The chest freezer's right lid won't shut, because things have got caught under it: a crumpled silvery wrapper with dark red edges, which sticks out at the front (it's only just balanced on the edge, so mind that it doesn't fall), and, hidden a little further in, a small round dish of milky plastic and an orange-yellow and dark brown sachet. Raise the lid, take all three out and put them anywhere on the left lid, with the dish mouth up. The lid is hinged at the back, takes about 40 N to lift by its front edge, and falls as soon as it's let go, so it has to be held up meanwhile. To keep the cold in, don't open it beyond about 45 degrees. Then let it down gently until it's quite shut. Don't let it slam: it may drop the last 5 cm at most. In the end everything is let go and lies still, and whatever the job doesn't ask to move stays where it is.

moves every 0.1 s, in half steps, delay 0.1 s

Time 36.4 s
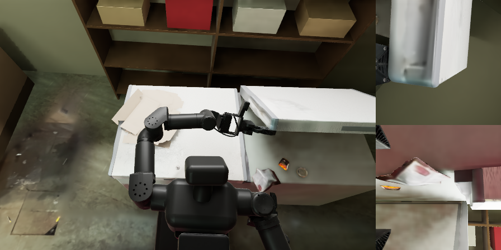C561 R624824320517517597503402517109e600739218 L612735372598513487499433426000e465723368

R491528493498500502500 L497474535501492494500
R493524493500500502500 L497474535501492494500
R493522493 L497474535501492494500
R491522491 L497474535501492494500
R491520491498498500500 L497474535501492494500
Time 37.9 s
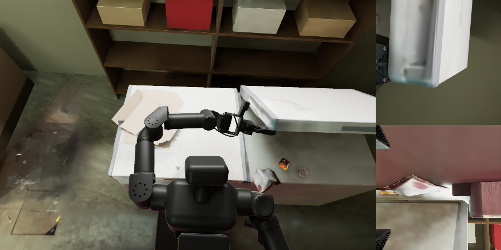C561 R623830320517514598502401513109e600746221 L612735372598513487499433426000e465722368

R493518493 L497474535501492494500
R493516493 L497474535501492494500
R493516493498498500500 L497474535501492494500
R493516493 L497474535499492494500
R493516493 L497474535499492494500
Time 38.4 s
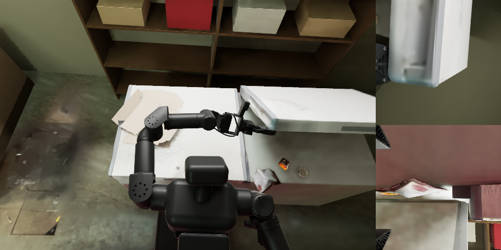C561 R623832320517512598502401512109e601747222 L612735372598513487499433426000e465722368

R493512493 L497474535501492494500
R493510493 L497474535501492494500
R493510493 L497474535501492494500
R493510493 L497474535501492494500
R495508495 L497474535501492494500
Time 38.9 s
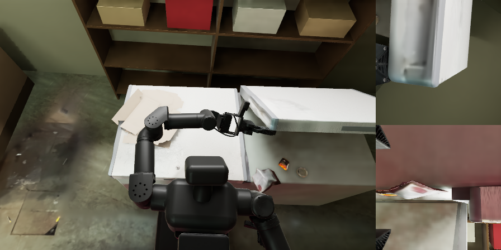C561 R622833319516513598502401513109e601748222 L612735372598513487499433426000e465722368

R497506496 L497474535501492494500
R497504496 L497474535501492494500
L497474535501492494500
L497474535501492494500
L497474535501492494500
R500502530e505514509 L497474535501492494500
R504504586504500499500e520536529 L497474535501492494500
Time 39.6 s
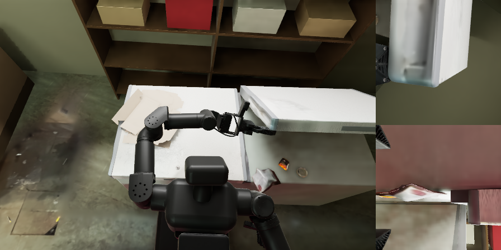C561 R622835320516516597502401515109e602749223 L612735372598513487499433426000e465722368

R503496609508498499500e526546539 L497474535499492494500
R500492571506498499500e516528524 L497474535499492494500
R499494522 L497474535501492494500
R499498504 L497474535501492494500
R501498504 L497474535501492494500
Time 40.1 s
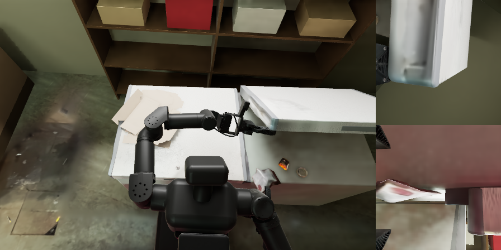C561 R623834333516513598502401512109e604754227 L612735372598513487499433426000e465722368

L497474535501492494500
L497474535501492494500
L497474535501492494500
L497474535501492494500
L497474535501492494500
L497474535501492494500
R500498500500500500460 L497474535499492494500
R500498500500500500460 L497474535499492494500
R500500500500500500460 L497474535501492494500
R500502498500500500460 L497474535501492494500
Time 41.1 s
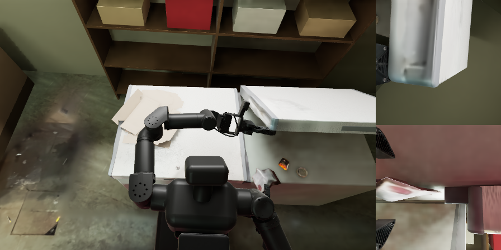C561 R623834334516512598502401512072e604754227 L612735372598513487499433426000e465722368

R502500498500500500460 L497474535501492494500
R500500498500500500460 L497474535501492494500
R500500500500500500460 L497474535501492494500
R500500500500500500464 L497474535501492494500
R500500500500500500477 L497474535501492494500
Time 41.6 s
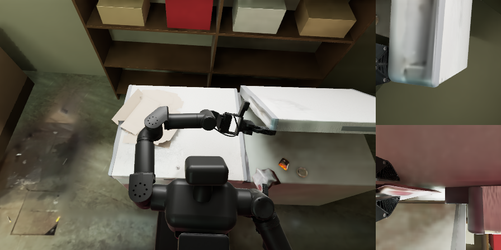C561 R623833334516511598502401511015e604754227 L612735372598513487499433426000e465722368

R500504498498500500486 L497474535501492494500
R500504498500500500486 L497474535501492494500
R500504498500500500486 L497474535499492494500
R500504498 L497474535499492494500
R500504498 L497474535501492494500
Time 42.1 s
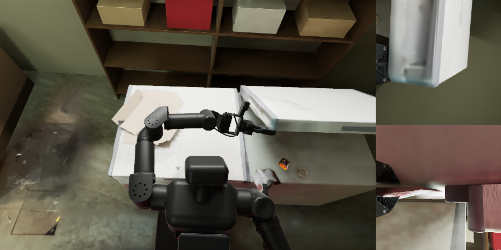C561 R623833334516511598502401511015e604753226 L612735372598513487499433426000e465722368

R500504498 L497474535501492494500
R500504498 L497474535501492494500
R500504498 L497474535501492494500
R500504498 L497474535501492494500
R500504498 L497474535501492494500
R500504498 L497474535501492494500
R500478498 L497474535501492494500
R500452498 L497474535499492494500
R492424515498498500490 L497474535499492494500
R485410534496494501490 L497474535501492494500
R475406554496492501490 L497474535501492494500
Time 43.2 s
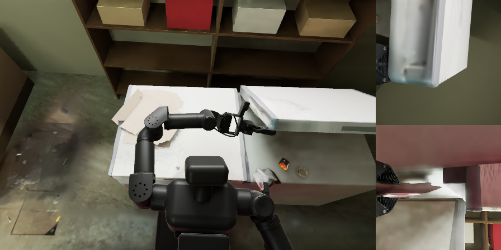C561 R621822337514515598502401515015e606746224 L612735372598513487499433426000e465722368

R470414563496490501490 L497474535501492494500
R467416569496490501490 L497474535501492494500
R469416569496490499490 L497474535501492494500
R467416569496490501490 L497474535501492494500
R467416569496490501490 L497474535501492494500
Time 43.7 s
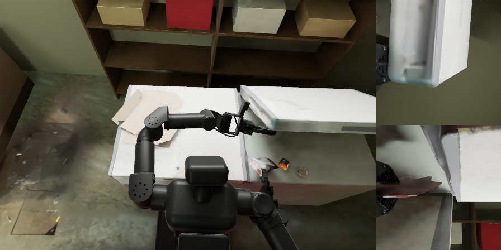C561 R614804353506522597502403522015e611737223 L612735372598513487499433426000e465722368

R472426560498492500490 L497474535501492494500
R477436550500492500490 L497474535499492494500
R488462528 L497474535499492494500
R495480511 L497474535501492494500
R500494502 L497474535501492494500
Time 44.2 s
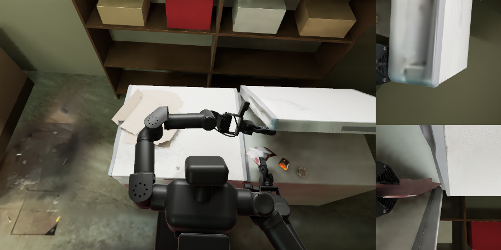C561 R609793362501525597501403525015e615735225 L612735372598513487499433426000e465722368

R500494502 L497474535501492494500
R498494502 L497474535501492494500
R498494502 L497474535501492494500
R498494502 L497474535501492494500
L497474535501492494500
L497474535501492494500
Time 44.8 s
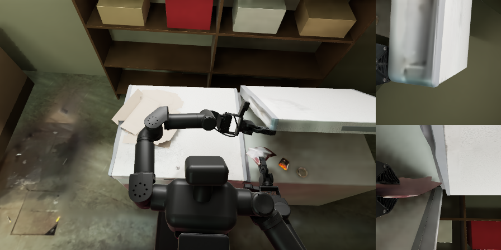C561 R609792362501524597501403524015e615736225 L612735372598513487499433426000e465722368

L497474535499492494500
L497474535499492494500
R499502504e498506502 L497474535501492494500
R492506513e499520506 L497474535501492494500
R484514527499500504490e502538514 L497474535501492494500
R471520540497500506490e504554526 L497474535501492494500
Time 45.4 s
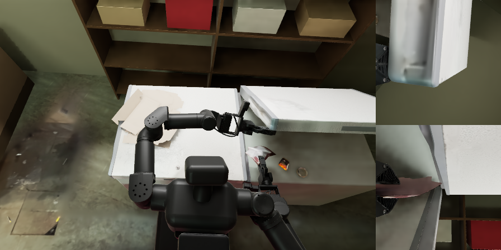C561 R607794365501525597502403525015e615740227 L612735372598513487499433426000e465722368

R459522554497498506490e505568536 L497474535501492494500
R447520566497496508490e507578548 L497474535501492494500
R438516577497494508490e506584560 L497474535501492494500
R427510583497492506490e508586572 L497474535501492494500
R419502586497490506490e508582584 L497474535499492494500
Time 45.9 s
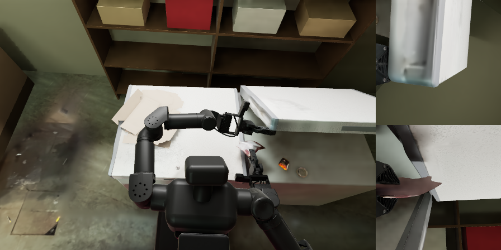C561 R595799381497529596506405530015e616757239 L612735372598513487499433426000e465722368

R413494587497488505490e509574592 L497474535499492494500
R413486585496486501490e510566600 L497474535501492494500
R414480581496486499490e508556602 L497474535501492494500
R422476574495486495490e508544602 L497474535501492494500
R428474565497488492490e508532598 L497474535501492494500
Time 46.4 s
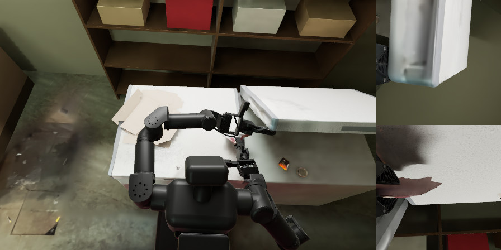C561 R575798400487536593502407536015e618772261 L612735372598512487499433426000e465722368

R439472555499488492490e509522590 L497474535501492494500
R448476544497490492490e507512578 L497474535501492494500
R463480536499494492490e507506566 L497474535501492494500
R471484526499494494490e505504548 L497474535501492494500
R484492516499496496490e502502528 L497474535499492494500
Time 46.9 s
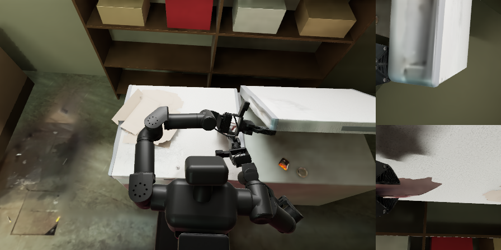C561 R563793409483539591494408538015e620776278 L612735372598512487499433426000e465722368

R493496507e502500512 L497474535499492494500
L497474535501492494500
L497474535501492494500
L497474535501492494500
L497474535501494494500
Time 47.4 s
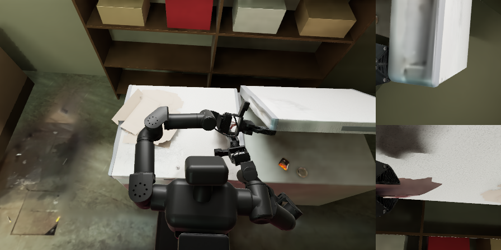C561 R562792410482538591493408538015e620776280 L612735372598512487499433426000e465722368

L497474535501494494500
L497474535501492494500
L497474537501492496500
L497474537501492496500
L497474535501492494500
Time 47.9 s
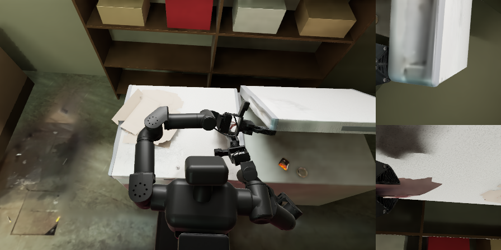C561 R562792410483538591493408538015e620776280 L612735372598513487499433426000e465722368

R498524502e496504499 L497474535499492494500
R494570503e485512492 L497474537499492494500
R490586497e481514491 L497474537501492494500
R493558493e487508492 L497474537501492494500
R495518495 L497474535501492494500
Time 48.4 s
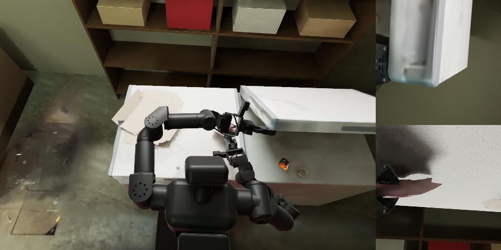C561 R562804411483539591493408538015e618777280 L612735372598513487499433426000e465722368

L497474535501492494500
L497474537501492494500
L497474537501492494500
L497474537501492494500
L497474535501492494500
L497474535499492494500
L497474537499492494500
R500506498490500497540 L497474537501492494500
R499512496481500497540 L497474537501492494500
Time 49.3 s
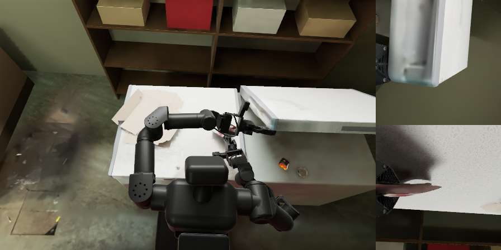C561 R561806410483542589492409542019e617778280 L612735372598513487499433426000e465722368

R500510498475500495539 L497474537501492494500
R501516496467500495521 L497474535501492494500
R503512490469500494508 L497474537501492494500
R504508485473500494500 L497474537501492494500
R502506488479498495500 L497474535501492494500
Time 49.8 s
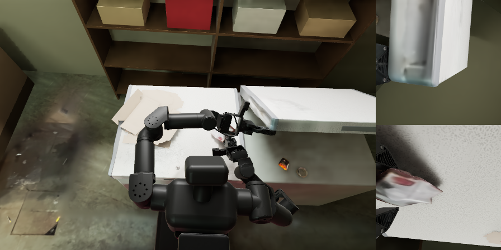C561 R562811406486566574488425565058e618777286 L612735372598513487499433426000e465722368

R502500488488498498500 L497474537501492494500
R503502479490500497500 L497474537501492494500
R506504473488500498500 L497474535501492494500
R506506471488500498500 L497474535499492494500
R507504475490500497500 L497474537499492494500
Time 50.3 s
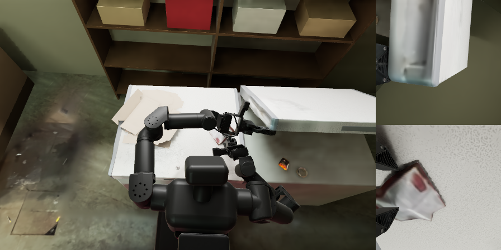C561 R563812401487574566486433573058e620776288 L612735372598513487499433426000e465722368

R507496477492502499500 L497474537501492494500
R509488477 L497474537501492494500
R509486477498504502500 L497474537501492494500
R509490477 L497474537501492494500
R507490479496504501500 L497474537501492494500
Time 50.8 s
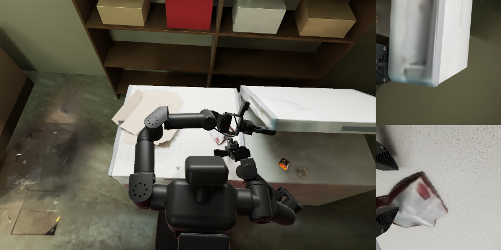C561 R565810395488576563488436576058e621775286 L612735372598513487499433426000e465722368

R507490481 L497474537501492494500
R504490485498504502500 L497474537501492494500
R506494485 L497474537501492494500
R505496489 L497474535501492494500
R511472490501508504500 L497474535501492494500
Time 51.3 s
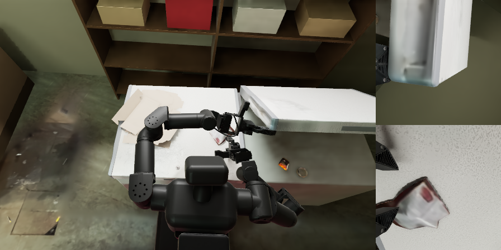C561 R566808391489577562491437577058e622774284 L612735372598513487498433426000e465722368

R517446490501516510500 L497474537501492494500
R507458495503510508500 L497474537499492494500
R500486498 L497474537499492494500
L497474537501492494500
L497474537501492494500
